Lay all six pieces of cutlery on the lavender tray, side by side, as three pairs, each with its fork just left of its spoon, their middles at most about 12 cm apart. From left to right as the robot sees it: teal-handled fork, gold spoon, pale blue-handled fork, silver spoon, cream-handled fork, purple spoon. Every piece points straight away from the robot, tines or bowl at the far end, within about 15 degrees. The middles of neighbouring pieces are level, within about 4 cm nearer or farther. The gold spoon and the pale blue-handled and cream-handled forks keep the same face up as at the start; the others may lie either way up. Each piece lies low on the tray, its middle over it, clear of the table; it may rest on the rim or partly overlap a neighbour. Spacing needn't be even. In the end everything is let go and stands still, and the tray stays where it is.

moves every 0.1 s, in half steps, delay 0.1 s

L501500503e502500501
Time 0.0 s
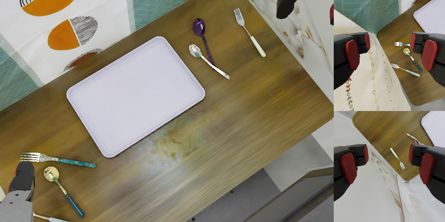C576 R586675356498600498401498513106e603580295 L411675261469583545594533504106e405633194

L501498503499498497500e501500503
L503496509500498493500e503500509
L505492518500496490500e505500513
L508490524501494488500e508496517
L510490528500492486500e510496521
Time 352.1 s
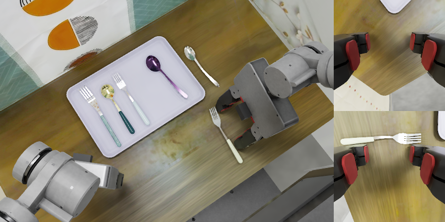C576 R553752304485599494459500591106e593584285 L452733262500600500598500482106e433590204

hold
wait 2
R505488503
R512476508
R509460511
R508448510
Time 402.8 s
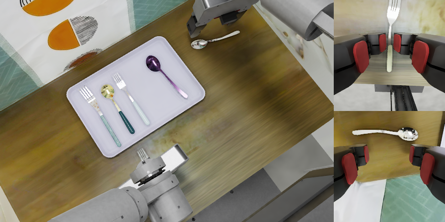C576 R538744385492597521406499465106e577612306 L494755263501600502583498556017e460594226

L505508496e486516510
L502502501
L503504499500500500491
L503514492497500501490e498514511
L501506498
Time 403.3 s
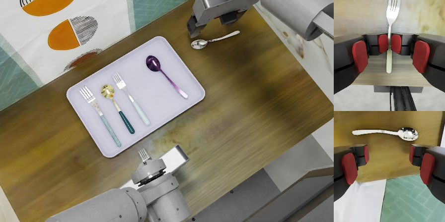C576 R538744385492597521406499465106e577612306 L494756262501600502583498556002e459595226

L500502500
hold
L502502501
hold
L500502500
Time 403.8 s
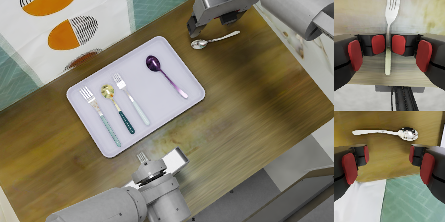C576 R538744385492597521406499465106e577612306 L494758261501600501583499556002e458597228

L500504500
L502504501
L500500500
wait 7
L502498501
L500496500
L499494497
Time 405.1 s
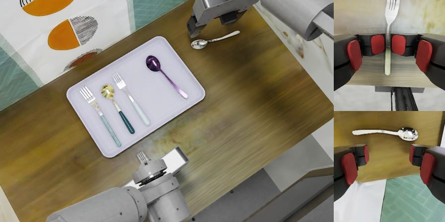C576 R538744385492597521406499465106e577612306 L494758261501600501583499556002e459597228

L500490500
L502484501
L500480500
L500474500
L500472500
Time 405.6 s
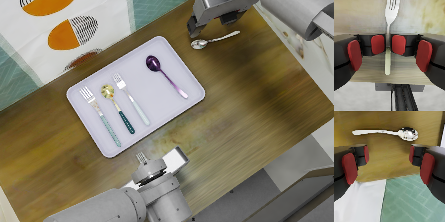C576 R538744385492597521406499465106e577612306 L494755260500600501583499556002e458595226

L502470501
L502470501
L500476500
L500480500
L500490500e513488492
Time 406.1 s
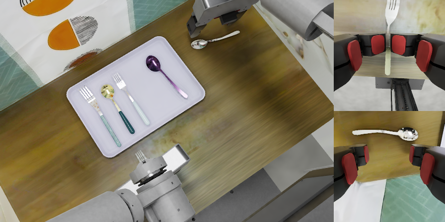C576 R538744385492597521406499465106e577612306 L494748260500600501583499556002e456593223

Le515490496
hold
hold
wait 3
L502492516501500498498
L500484532502500497498
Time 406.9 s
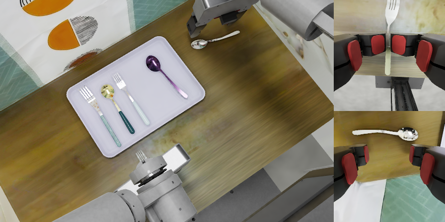C576 R538744385492597521406499465106e577612306 L494746261501600501583499556002e457591222

L497482554505500493498
L496480573506500492498
L499482584507500490498e486518510
L499486587508500488498e491520513
L498490588508500488498
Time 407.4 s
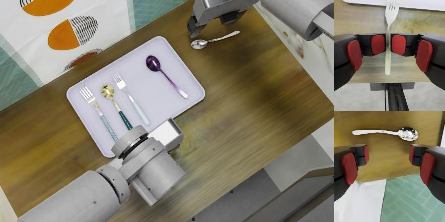C576 R538744385492597521406499465106e577612306 L494741279508599507583490555002e452595224

L496494587505500489498
L497500585505498489498
L497504585507498490498
L499506587508500488498
L499510587508500488498
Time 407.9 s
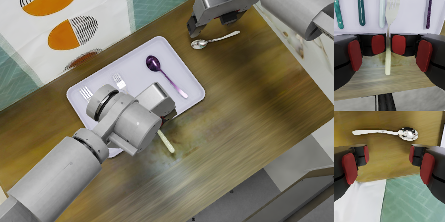C576 R538744385492597521406499465106e577612306 L494740303518597513581477555002e448607230

L498514588507500490498e506562533
L499518587505500489498e514570536
L499520584505498489498
L500528578505500489498
L502526557505500493498
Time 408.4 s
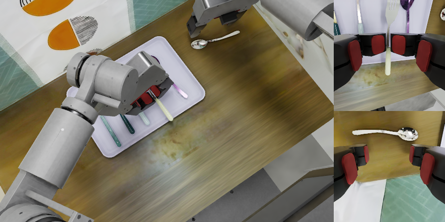C576 R538744385492597521406499465106e577612306 L493743327528594520578466553002e449624238

L502524533503500495498
L502524516
L502528504
L502520501
L500512500
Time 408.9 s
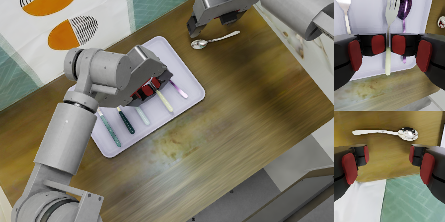C576 R538744385492597521406499465106e577612306 L494750333531593522576462552002e452636242

L500506500500500500536
L500498500500500500536
L500490500500500500530
L500488500
L500476500500500500515
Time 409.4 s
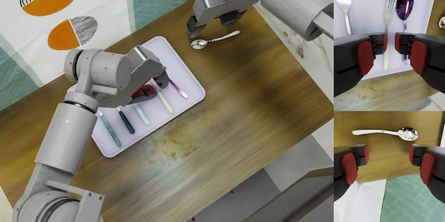C576 R538744385492597521406499465106e577612306 L493750334531593522576462552037e452636242

L500466500500500500523
L502460501500500500525
L500458500500500500534
L500466500500500500524
L502472501500500500517
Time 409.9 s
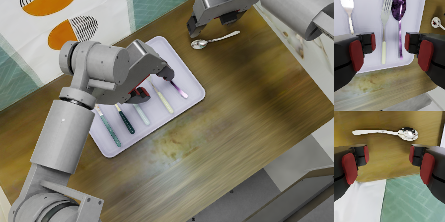C576 R538744385492597521406499465106e577612306 L493741333530593521577463552088e453631241

L491484484499504502513
L483494469499510504506
L466496443499518509500
L454492425498524513500
L447488415498526513500
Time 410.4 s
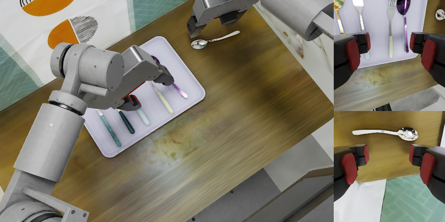C576 R538744385492597521406499465106e577612306 L488738324528594518583467545106e448624238

L448490413498528513500
L444490411497528515500e472438456
L444490411497528515500e479438457
L446490412498528513500
L444492408498528513500
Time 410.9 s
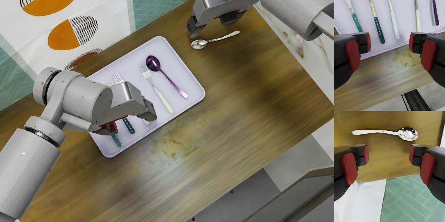C576 R538744385492597521406499465106e577612306 L474736300519598509595480522106e439609227

L445492410498528513500
L446490412497528515500e492446448
L446490412497528515500e499446448
L447490411498530513500
L453492424499524512500
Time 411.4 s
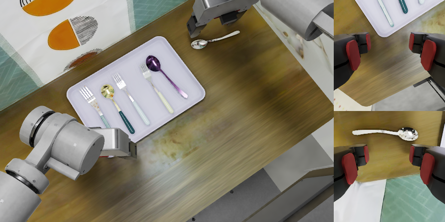C576 R538744385492597521406499465106e577612306 L460734276507600502600493496106e434597214

L459494433499520512500
L471494454500514507500
L480496472499510504500
L490498486499506502500e513484492
L498498496e516488498
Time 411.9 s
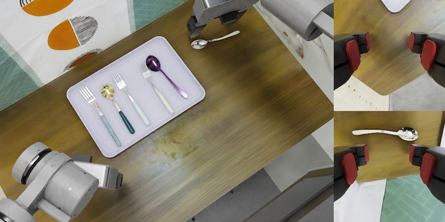C576 R538744385492597521406499465106e577612306 L452734261500600500598500482106e431591204

hold
hold
hold
R508508506500510500500
R515516510500518500500
R518518510500518500500
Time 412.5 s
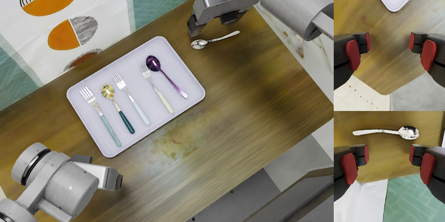C576 R539745386493597522405499470106e577613306 L452734261500600500598500481106e433590204

R508522506500508500500
R502526501
R501516498
R500512500
R500516500
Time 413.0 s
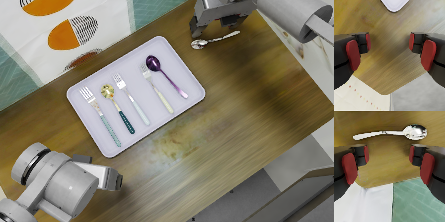C576 R541750387494597522403499476106e576616307 L452734261500600500598500481106e433590204

R500512500
R500508500
R501504496
R501502491
R502500489
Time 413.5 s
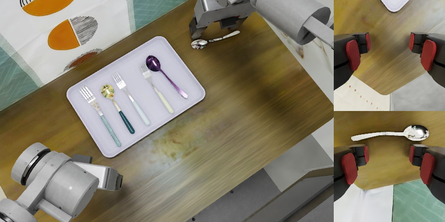C576 R541752387494597522403500476106e576617307 L452734261500600500598500481106e433590204

R503500488
R502500489500498500500
R500500493500494500500
R500500490498488499500
R502500487497482498500
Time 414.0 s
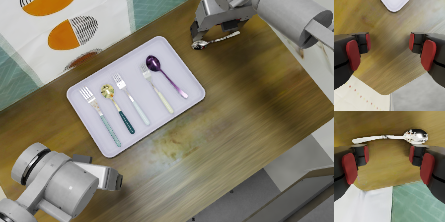C576 R541752384493597522404500472106e576615305 L452734261500600500598500481106e433590204

R504500481497476498500
R506500477496472499500
R508502474494482498500
R511502476495496497500
R512500479
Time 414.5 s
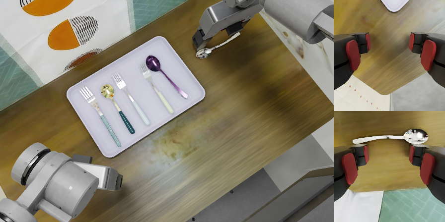C576 R543752379491598517410500456106e578612306 L452734261500600500598500481106e433590204

R511500476496500499500
R512500475494500498500
R511500476
R511502476495500497500
R511502476495500497500
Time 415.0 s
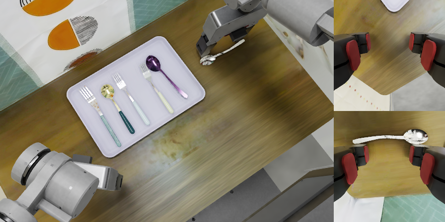C576 R546752373493599513410500456106e578610304 L452734261500600500598500481106e433590204

R510500478494500498500
R511500476
R512500475495498497500
R509500480
R510502478497500498500
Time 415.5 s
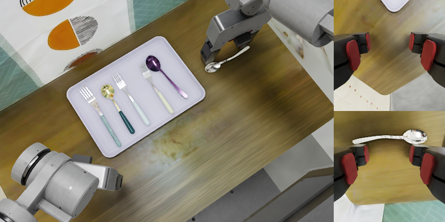C576 R549753366496600509410500456106e578609304 L452734261500600500598500481106e433590204

R512500475497500498500e507488500
R511500476496500499500e507488500
R511500476
R513500477497500498500
R512500479
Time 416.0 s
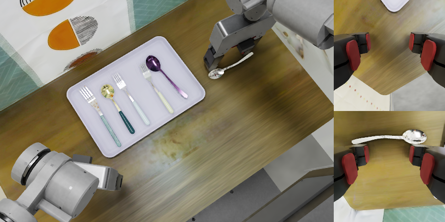C576 R552753360497600506410500456106e579606302 L452734261500600500598500481106e433590204

R511500476
R512500475498500499500
R510500478e508488498
R510500478498500499500e509486501
R511500476496500499500
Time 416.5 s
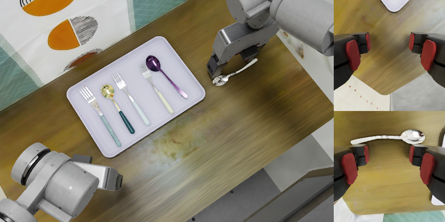C576 R554753354498600504410500456106e580604299 L452734261500600500598500481106e433590204

R512500479
R510500478
R511500476498500499500
R509500480
R506500487
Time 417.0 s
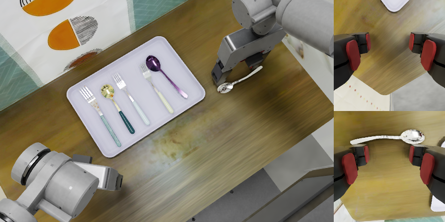C576 R558753348499600501410500457106e581601298 L452734261500600500598500481106e433590204

R506500487497500498500
R506500485
R507500486
R506500487498500499500
R505498489
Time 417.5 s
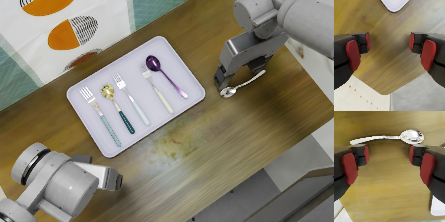C576 R560753345500600500410500457106e581600296 L452734261500600500598500481106e433590204

R505500489e508492503
R505500489e508490503
R504500491
R505500493
R505500493
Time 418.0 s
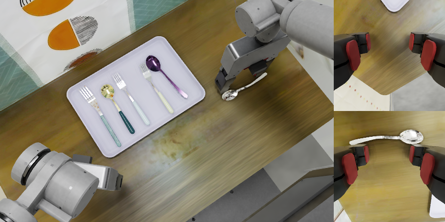C576 R561753342500600500410500457106e582599296 L452734261500600500598500481106e433590204

R503500492
R503500492
R503500495
R502498497
R501498496
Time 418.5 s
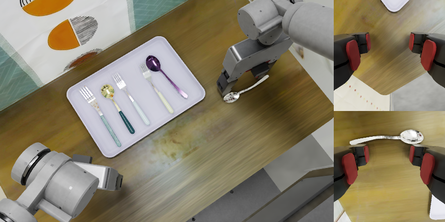C576 R562753340500600499410500457106e582598295 L452734261500600500598500481106e433590204

R501500496498500499500
R502500497
R502500497
R502500497
R503500495
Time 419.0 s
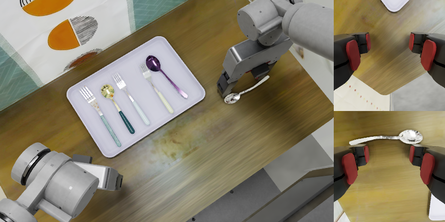C576 R562753339501600499410500457106e582598294 L452734261500600500598500481106e433590204

R503500495
R501500496
R501500496
R502500497
hold
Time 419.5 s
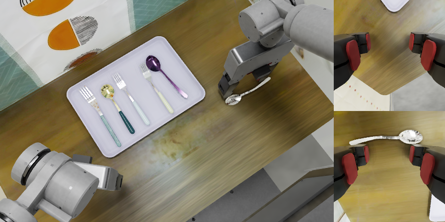C576 R563753338501600498410500457106e582597294 L452734261500600500598500481106e433590204

hold
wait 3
R504500505
R508500510
R509500501500502500500
R507500493500506500500
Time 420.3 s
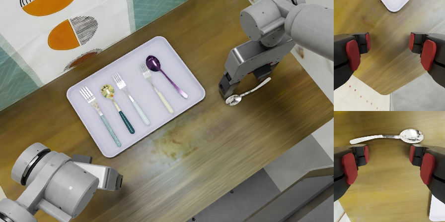C576 R564753339501600499410500457106e583597294 L452734261500600500598500481106e433590204

R508500488500512500500
R509500487500518500500
R510500482500524500500
R511500481497530501500e509488497
R510500478497530501500
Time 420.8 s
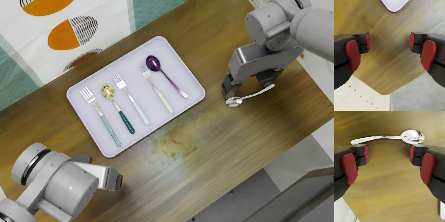C576 R566753335500600498404500471106e583596292 L452734261500600500598500481106e433590204

R510498478498530499500
R509498477500530500500
R507500476500530500500
R505500475498532499500
R504500476497532501500
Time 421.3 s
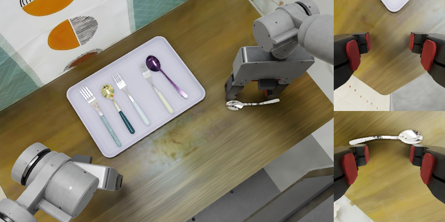C576 R568753329500600497400500500106e585593289 L452734261500600500598500481106e433590204

R503500478497530501500
R501498477500530500500
R500498476500530500500
R498500474497530501500
R497500476497530501500
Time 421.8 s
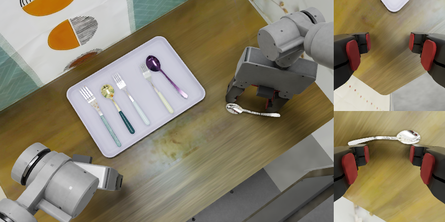C576 R569753322498600495404500528106e587591287 L452734261500600500598500481106e433590204

R497500476497530501500e513486502
R494500477499530502500e513486502
R493498478499530502500
R491498477496530502500
R490500476496532502500
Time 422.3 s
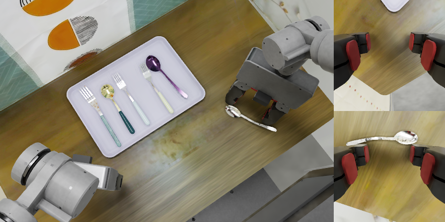C576 R567753316496600494416500554106e589588286 L452734261500600500598500481106e433590204

R489500478499532502500
R489500478499530502500e514486500
R487498479499530502500e515486506
R485498480499532502500
R484500482498528503500
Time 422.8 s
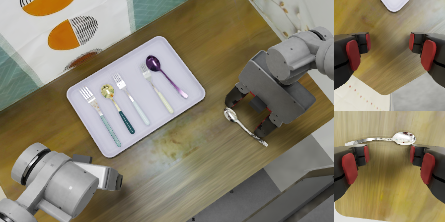C576 R564753310492600494435500576106e591586284 L452734261500600500598500481106e433590204

R482500483498526503500e508492503
R486500488499518502500e510490510
R486498488499514502500
R488500489499514502500
R488500489499514502500
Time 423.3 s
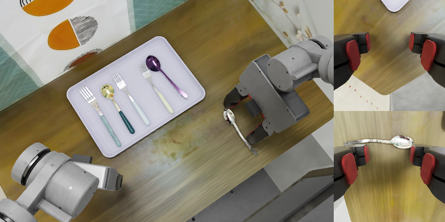C576 R560752307489599494450500587106e592585283 L452734261500600500598500481106e433590204

R489500488499512502500e507494507
R490500490499510502500e510492514
R490498493499508502500
R492500494
R493500493499504502500
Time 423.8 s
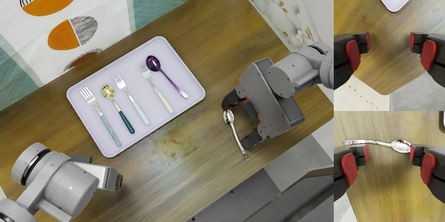C576 R558752304487599494458500591106e593584283 L452734261500600500598500481106e433590204

R492500494
R493500495499504502500
R493500495
R493500495
R495500497499502502500e507496507
